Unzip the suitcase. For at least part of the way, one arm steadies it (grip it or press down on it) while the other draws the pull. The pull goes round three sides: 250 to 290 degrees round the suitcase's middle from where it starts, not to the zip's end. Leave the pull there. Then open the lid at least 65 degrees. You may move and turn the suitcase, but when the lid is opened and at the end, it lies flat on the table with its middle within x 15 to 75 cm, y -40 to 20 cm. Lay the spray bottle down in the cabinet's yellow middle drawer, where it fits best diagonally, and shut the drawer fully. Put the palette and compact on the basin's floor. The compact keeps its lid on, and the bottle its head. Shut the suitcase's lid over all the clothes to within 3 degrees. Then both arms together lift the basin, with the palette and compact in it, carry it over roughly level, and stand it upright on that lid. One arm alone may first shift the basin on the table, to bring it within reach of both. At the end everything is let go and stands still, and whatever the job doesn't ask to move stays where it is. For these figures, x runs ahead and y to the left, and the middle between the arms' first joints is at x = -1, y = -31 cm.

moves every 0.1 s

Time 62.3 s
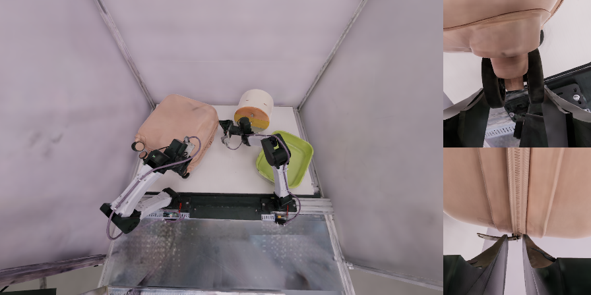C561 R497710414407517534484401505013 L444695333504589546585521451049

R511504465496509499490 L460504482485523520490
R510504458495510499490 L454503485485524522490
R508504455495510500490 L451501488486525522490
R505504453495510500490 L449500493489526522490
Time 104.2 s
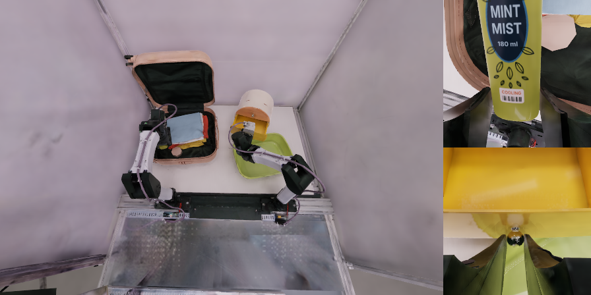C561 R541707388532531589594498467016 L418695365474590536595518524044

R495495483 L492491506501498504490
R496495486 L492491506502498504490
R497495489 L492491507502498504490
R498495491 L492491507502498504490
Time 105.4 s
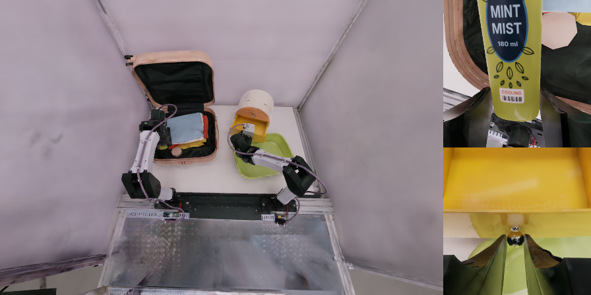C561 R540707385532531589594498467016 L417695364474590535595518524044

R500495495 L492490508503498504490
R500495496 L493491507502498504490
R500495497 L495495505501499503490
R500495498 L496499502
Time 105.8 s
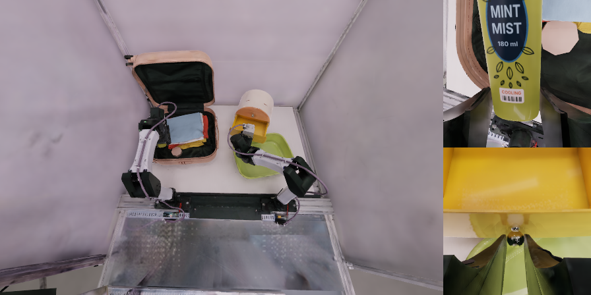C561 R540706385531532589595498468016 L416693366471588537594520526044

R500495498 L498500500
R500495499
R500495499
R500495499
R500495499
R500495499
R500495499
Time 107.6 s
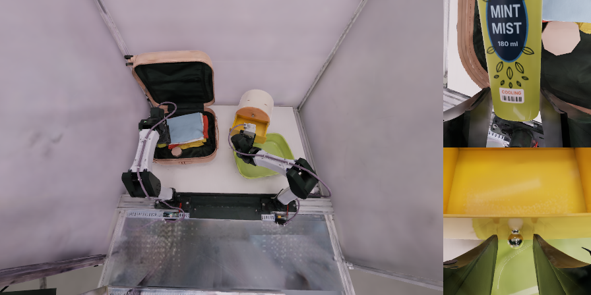C561 R540704384530531590595500468034 L416693366470588536594521526044

R500506502
R500506502
R500506502
R500505502
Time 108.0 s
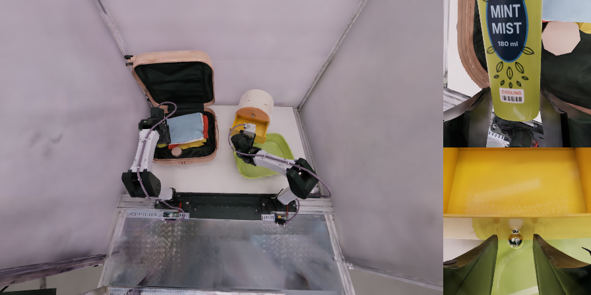C561 R540704384530531590595500468034 L416693366470588536594521526044

R497495492499501499506
R494485482499501499506
R491473476498496505511
R491461475497492513507
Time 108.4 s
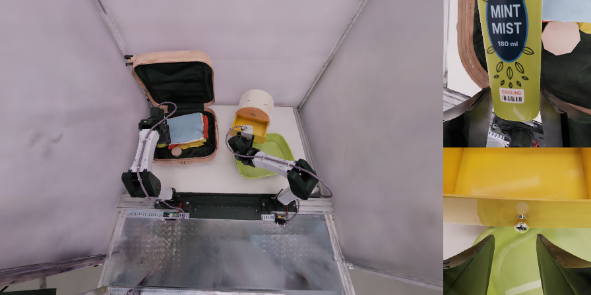C561 R537702379527533590596498472044 L416693366470588536594521526044

R493458481497492517511 L514494500503501497490
R489464487494491518506 L528488499506503493490
R485477490491490516500 L540482499508504490490
R488493493491492510500 L535483498508503490490
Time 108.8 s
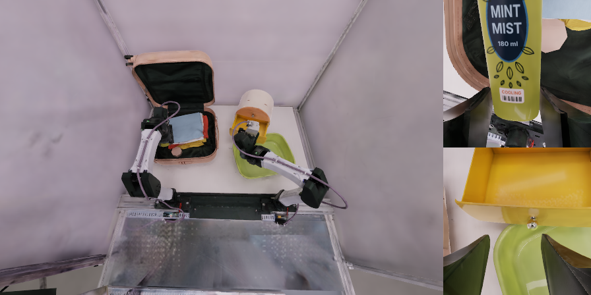C561 R533689376514537592597513480052 L422691367474588539596518523044

R488495492490492510506 L538483496507502487490
R488490494490492512506 L542486495506501485490
R486481496490492515505 L551488495504503483490
R490483497492494513500 L543491496503503485490
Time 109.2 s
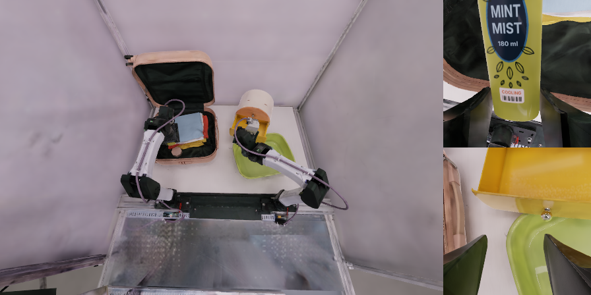C561 R530687375504544590597520486057 L433688367484588544598508520044

R490486496491494513506 L543490495503502484490
R490489495490493513506 L544491495502502483490
R488485496489492515500 L552491495501503481490
R490487497492494513500 L544492495501503483490
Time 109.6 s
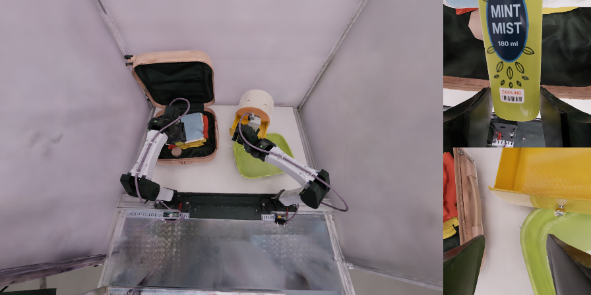C561 R527683374494550586595529489063 L444686366495589546599497516044

R489489496491494513505 L544492496501502483490
R488492496490493513505 L545493496500502483490
R487489497489492515500 L554491496500503481490
R489490498491494512500 L545491498500503484490
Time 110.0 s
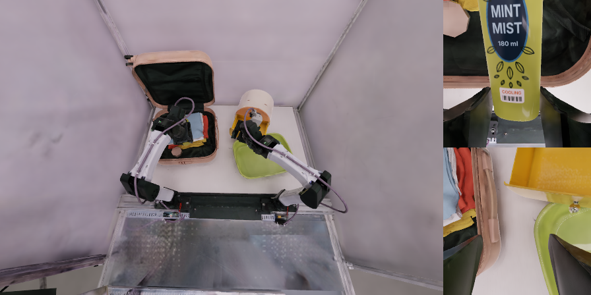C561 R525680374484554583592538493067 L455684365507588546598485513044

R488493498490493512500 L545491499500503483490
R487495497489492513500 L547491501501502483490
R487494498489492515500 L555489500502503481490
R490494498491494513500 L548489501503503483490
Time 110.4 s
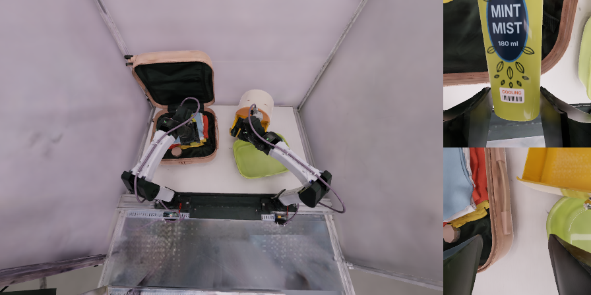C561 R522679374474558578588546495067 L466683363517588545596476511044

R487492497491493513500 L548487503503503482490
R486491497491492514500 L548486504503503482490
R486489499491491516500 L556485503504504481490
R489491499493493514500 L548486503503504483490
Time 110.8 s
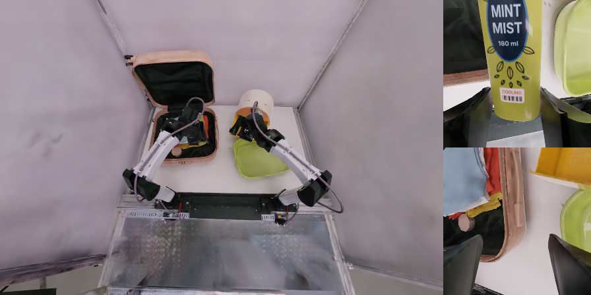C561 R520677374464559572584555497067 L477681363527584546594466508044

R487490498493493514500 L549486502503505483490
R484487498493492516500 L550486503503504482490
R483485500494491517500 L555485502504505482490
R486485502495493515500 L549486501504505484490
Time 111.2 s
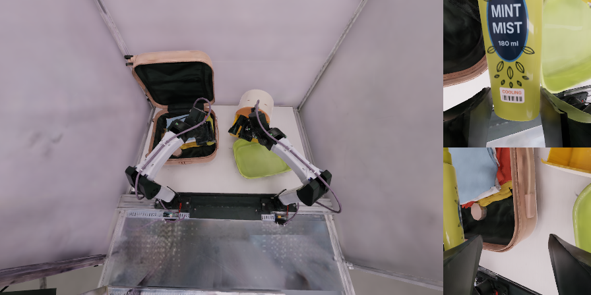C561 R518677373454560566578562497067 L489680363537581546590457505044

R480481502495491519500 L535488503503504487490
R474478502495490522500 L522489504502502489490
R477478503496491520500 L515490504502501491490
R477478503497493518500 L513491503502502492490
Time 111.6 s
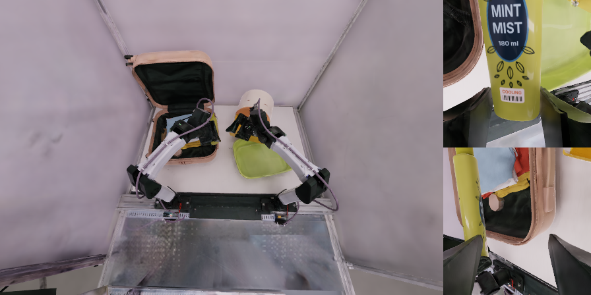C561 R514676373443557560570572498067 L493679363540579547588453504044

R478479502497494516500 L513492503501502493490
R479479503498495515500 L512492502501502493490
R480480503498496513500 L512492502501502493490
R482481503498496512500 L512492502502502493490
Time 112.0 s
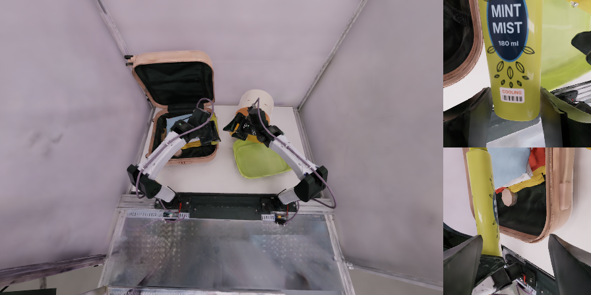C561 R510675374437554556564577497067 L493679363540579547588453504044

R483481503498496511500 L512491501502503493490
R484482503499496511500 L512491502502503493490
R484482502499496511500 L512492501502503493490
R487483502499497509500 L512492501502503493490
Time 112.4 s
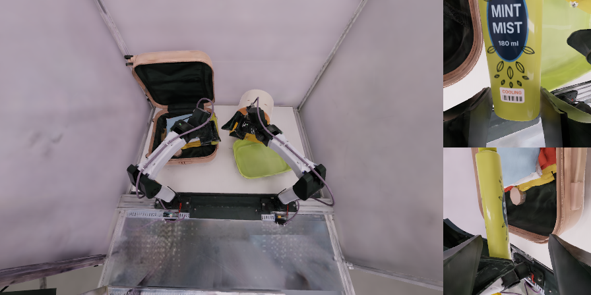C561 R507673374434552555559580496067 L493679363540579547588452504044

R489485501500497508500 L512491501502503493490
R491486501500497507500 L511492501501503493490
R492486500500497506500 L511492501501503493490
R492487500500497505500 L511492501501503494490
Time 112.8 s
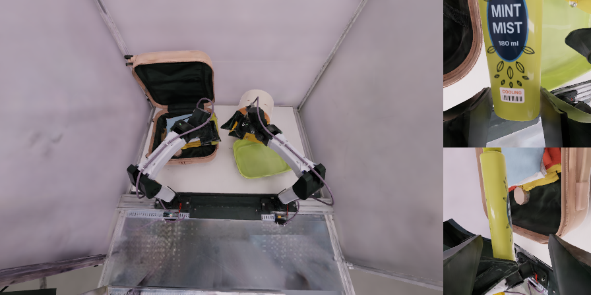C561 R506673375433551554558581496067 L493679363541578547588452504044

R493488500500497505500 L512492501502503494490
R493488500500497505500 L512492501502503494490
R493488500500497505500 L511492501502502494490
R493488500500497505500 L511492501502502494490
R493488500500498505500 L511492501502502494490
R493488500500498505500 L511492501501502494490
R493488500500497505500 L511492501501503494490
R493488500501497505500 L510492501502502494490
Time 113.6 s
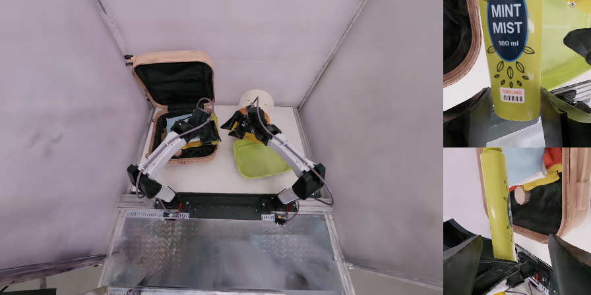C561 R506673375433551554558582496067 L493679363541578547587452504044

R494488500501497505500 L510493501502502494490
R494488500501497505500 L509493501502502495490
R494488500501497505500 L509494501501502495490
R494488500500497504500 L508494500501502495490
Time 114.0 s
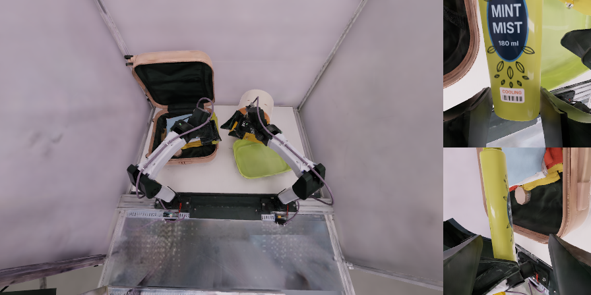C561 R506673375432550554558582496067 L494679364542578547587451504044

R494489500500498504500 L508494500501502495490
R494489500500498504500 L508494500501502495490
R494490499500498504500 L508494500501502495490
R494490500500498504500 L508494500501502495490
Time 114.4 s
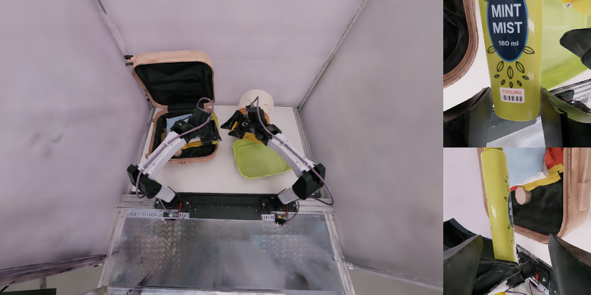C561 R506672375432550554557582496067 L494678364543577547587450503044

R494490500500498504500 L507495500501502496490
R494490499500498504500 L505496500501502497490
R494489499500498504500 L503498499
R494490499500498504500
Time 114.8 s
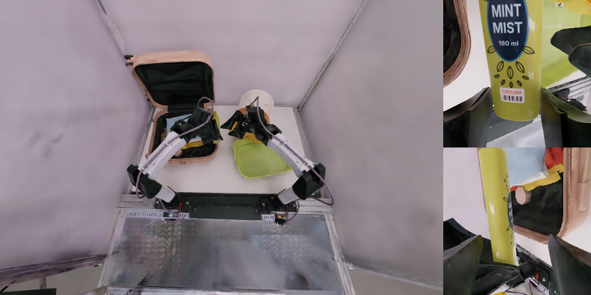C561 R506672375432550554557582496067 L496677364545576547585448502044

R494490499500497504500
R494490499500497504500
R494490500500498504500
R485491505501495504496
R477492510502494504500
R474493512503493504500
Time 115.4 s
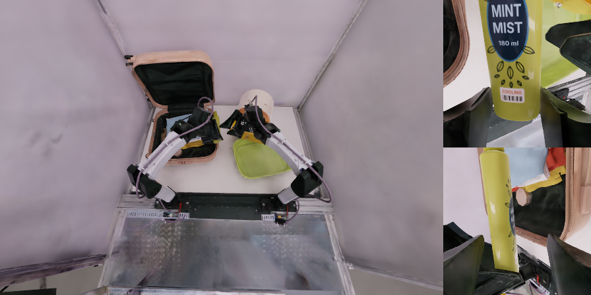C561 R503673377432550553558582496064 L496677364546575547585447502044

R474493510503493505495
R478490507504493505495
R480486507505493505500
R481485506505493505500
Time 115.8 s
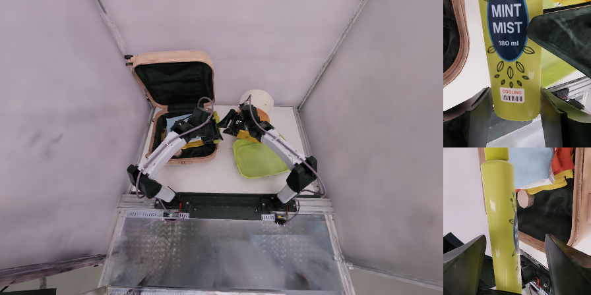C561 R499675380430550552557582498060 L496677364546575547585447502044

R483487505504494504500
R484488504504494504500
R485488504503495504500
R485488504503495504500
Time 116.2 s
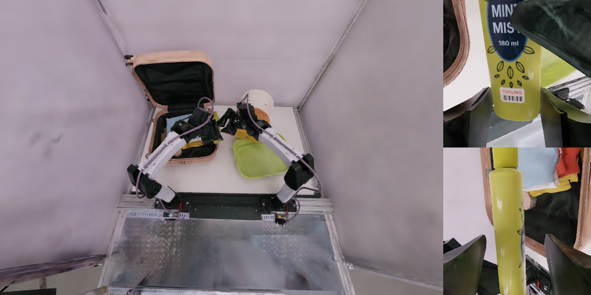C561 R496675381429549551557582500060 L496677364546575547585447502044

R487488503503496504500
R489488501503496504500
R492488500503496504500
R493487501503496504460
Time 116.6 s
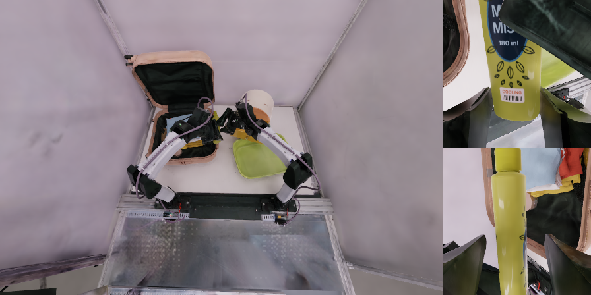C561 R495675382429549550557582501054 L496677364546575547585447502044

R493488501503497504460
R493488501503497504460
R494489500502497503471
R494489500502497503471
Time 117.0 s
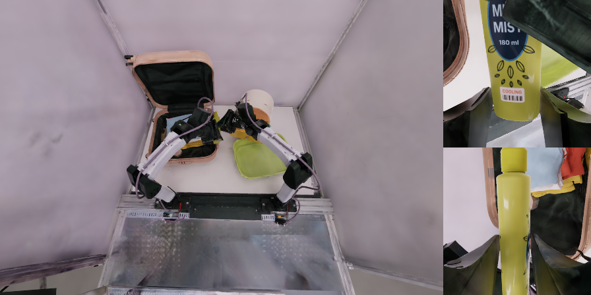C561 R494675382428548550557582501030 L496677363546575547585447501044

R494489500502497503471
R494489500502497503490
R494489500502497503490
R494490500502497503490
R495491500501497503490
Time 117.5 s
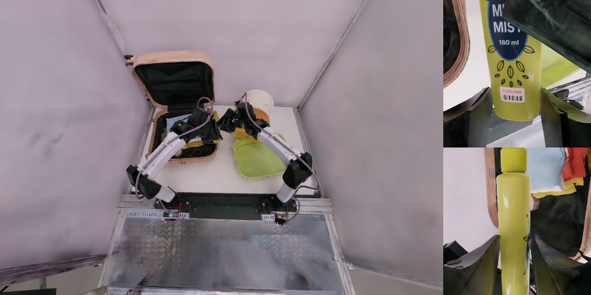C561 R494674382428548551557582503030 L495677364546575549585447501044

R496493499501498503490 L500502499
R496493499500498503490 L501502498
R497493499500498503490 L501503498
R497493499500498503490 L501502498
R497493498500498503490 L501503498
R497493498500498503490 L501502498
R497493498500498503490 L501503498
R497493498500498503490 L501502498
R497493498500498503490 L501502498
R497493498500498503490 L501503498
R497494498500498503490 L501502498
R497494498500498503490 L501502498
R497494498501499503490 L501502497
R497494498501499503490 L501502498
R497494498501499503490 L501502498
R497494498501499503490 L501502498
R497494498501499503490 L501502498
R497494498 L502502497
R497494498 L501502498
R498494499 L501502498498501500519
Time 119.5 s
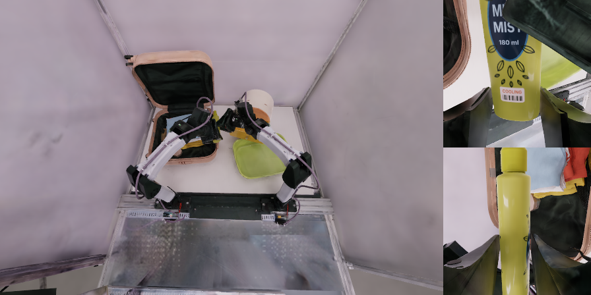C561 R494674382428547550556582503030 L495677364545575549585447502044

R498494498 L501502498498501500519
R498494499 L501502498498501500518
L500503499
R505504502500502497490 L498504500
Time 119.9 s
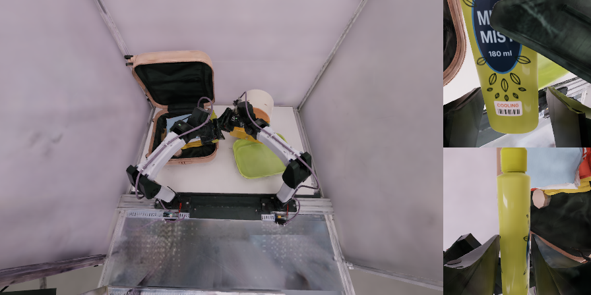C561 R491671381423543547551586506030 L496676364548574547584446500061

R506506503500503496490 L498504500
R507506504500504496490 L498504500
R507506505500504496490 L498504500
R507506505500504496490 L498504500
R507506505500504496490 L491495490
R507506505500504496490 L485485480
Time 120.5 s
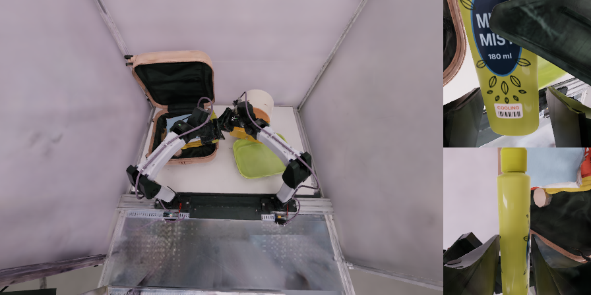C561 R491671381423543547551586506030 L496676363548574547584446500061

R507506505500504496490 L482479474
R514506510503502491490 L471475473502499502506
R522505514507501487490 L462477476504500503506
R525504516508500485490 L460486480504501505505
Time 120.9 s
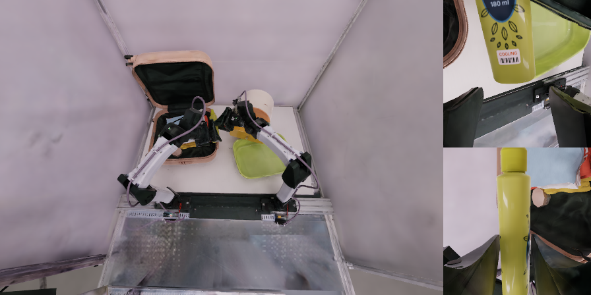C561 R492669381423543547553584510030 L490667355550571550583445496067

R529507516509499483490 L456503492502501510506
R531512516508499481490 L455519503500501513506
R532516515507498480490 L453531509498502516500
R527517511504499482490 L464531506497502514500
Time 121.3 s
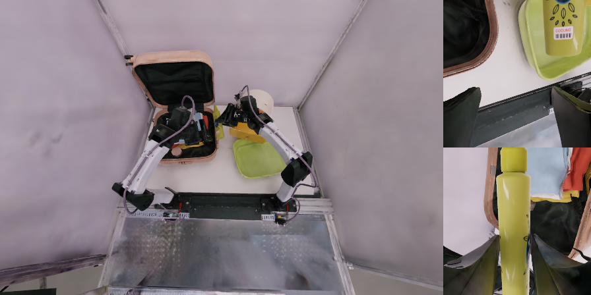C561 R497668385426546549561577520030 L478668357543573553588453494072

R528518509504498482490 L465531505496504514505
R529518507504498481490 L465529506497504513505
R531517508505497480490 L458532510496503514500
R528516508504499482490 L466530507496502512500
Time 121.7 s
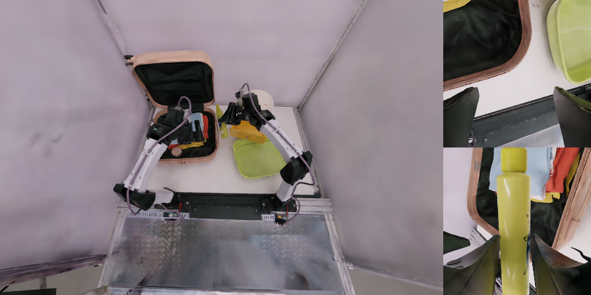C561 R501668387429551549567569527030 L468674361536577553592462492076

R529517507504499482490 L467529506496504511500
R531519506504499481490 L466531507496504511500
R534520506504498479490 L459534511496504512500
R531518507503499481490 L468529509496503510500
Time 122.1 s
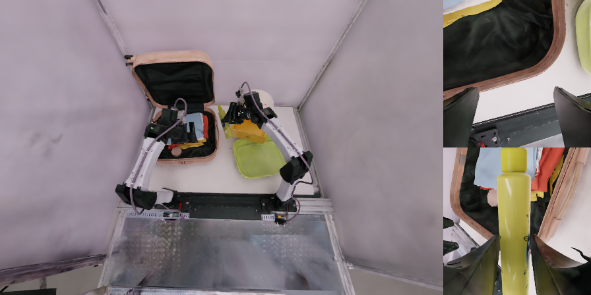C561 R505669387432555548572560534030 L457680363529580552595472490076

R532519506503499480490 L469528510497504509505
R532520504503499480490 L468529511498505509505
R534521502503498478490 L460533513499504510500
R532519502502499481490 L468528510499503508500
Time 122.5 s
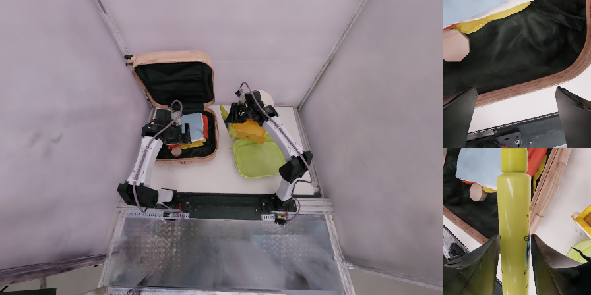C561 R509671388436560548577550540030 L447686367523582552597480488081

R533519503503499480490 L469529510500504508500
R534520502503498480490 L469529511501504508500
R536521502503498478490 L462534512501504509500
R532518502502499481490 L469528509501503508500
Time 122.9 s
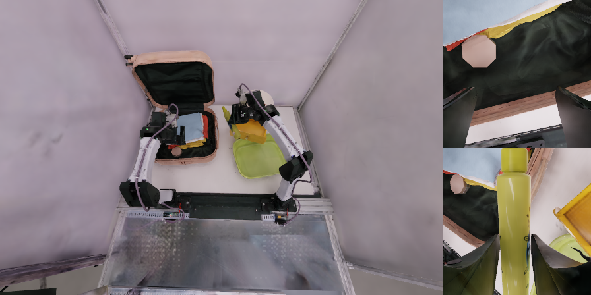C561 R514673388440564549580540545030 L438693370518582554598488485081

R533517502503498480490 L474532508501503508500
R534519502503497479490 L477537507501503508500
R537520501503496478490 L473545506500501509500
R533518501502498481490 L476535505500500507500
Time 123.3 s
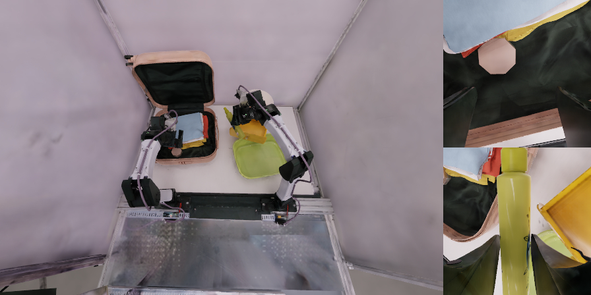C561 R518675388445567549581528551030 L432703371515583554598494481081

R537520502502497478490 L482520505501499506500
R540521502503495475490 L488509505501499504500
R544522504504493471490 L491508502500498503500
R547524505505492469490 L492510498498498502500
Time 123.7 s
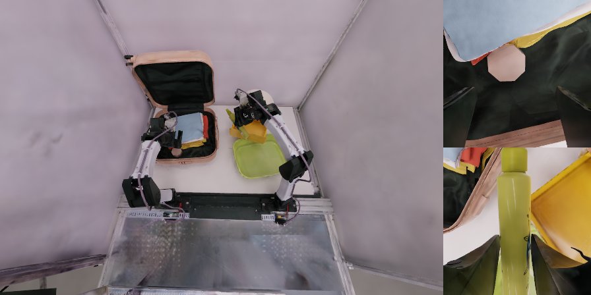C561 R523677390452572550580514558030 L431703373514581557598498480081

R548524507505491468490 L492511496497497502500
R548524508504490467490 L492511495496497502500
R546523509503490468490 L492511495496497501500
R543521509502491470490 L492511495496497501500
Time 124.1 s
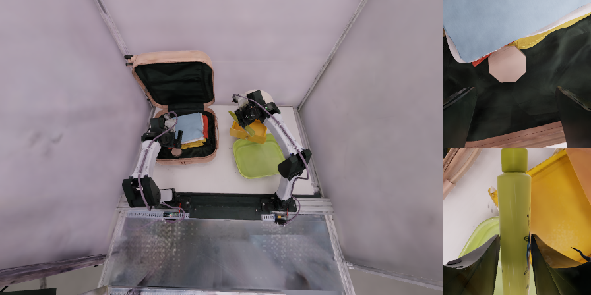C561 R530681393461577551574493567030 L430704373513581557598498479081

R540518506501492473490 L493511495496497501500
R535513502500495478490 L493510495496497501500
R533511502499497480490 L493510495496497501500
R532511501499498482490 L493511495496497501500
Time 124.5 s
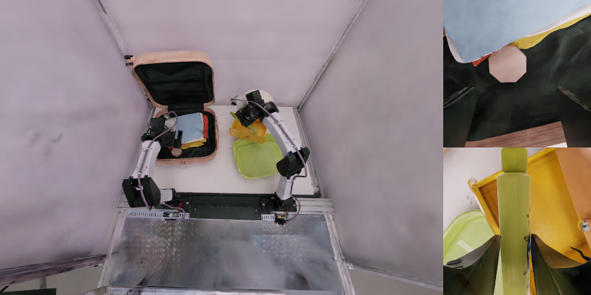C561 R533683396467579552568482571030 L430704373513581557598499479081

R531512502498498481490 L493510495496497501500
R532513502498498481490 L493511495496497501500
R532513503498498481490 L493511495496497501500
R531513501498498482490 L493510495496497501500
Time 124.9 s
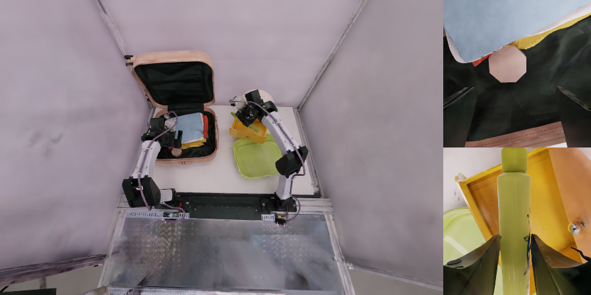C561 R535684398470580552563476574030 L430704373513581558598499479081

R530510499497499484490 L493510495496497501500
R528508497497501486490 L493510495496497501500
R526508496496501487490 L493511495496497501500
R525508495496502488490 L493511495496497501500
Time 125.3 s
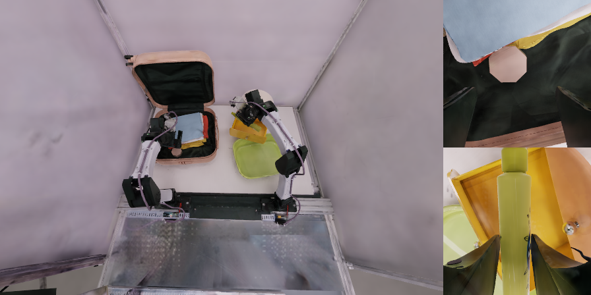C561 R536685399472580552561473575030 L430704373513581557598499480081

R525508495496502489490 L493510495496497501500
R525508495496502489490 L494509495496497501500
R525508495496502489490 L494509496496497501500
R524508494496503489490 L494509496496498501500
R524508494496503489490 L495509496496498501500
R524509494496503489490 L495509496496498501500
R524508494496503489490 L495509496496498501500
R524508494496502489490 L495509496496498501500
R524508494495502489490 L495509496496498501500
R523509494495502489490 L495508496496498500500
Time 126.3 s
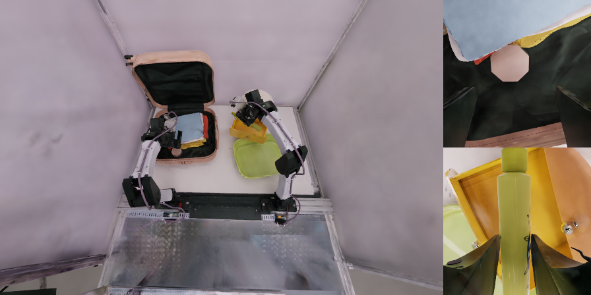C561 R536684399472580552561472575030 L429705373512582557598499481081

R524508494496503489490 L496507495497498500500
R524509494496503489490 L498505496
R524509494496502489490 L500504496
R523509494496502489490 L501502497
